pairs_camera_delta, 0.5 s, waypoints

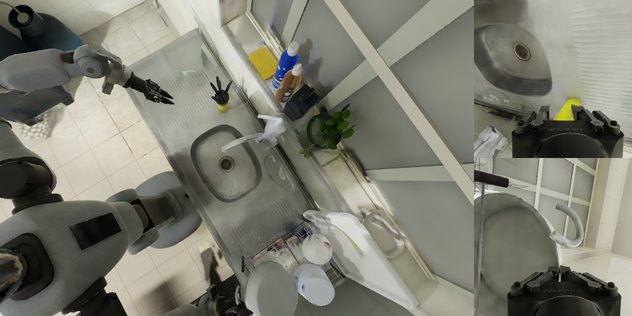R 58 583 755, 64 -40 -65, -64 19 -74, 5. L -287 -251 867, 64 22 74, -30 -81 50, 35. Camera 1042, 1 -10 -99

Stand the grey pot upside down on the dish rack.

R: position x=-4 y=+8 z=+24 rotation rx=-0.2 ry=-1.6 rz=+0.8 grip=-5 | L: position x=+0 y=+0 z=+0 rotation rx=-0.1 ry=-0.3 rz=+0.1 grip=+1
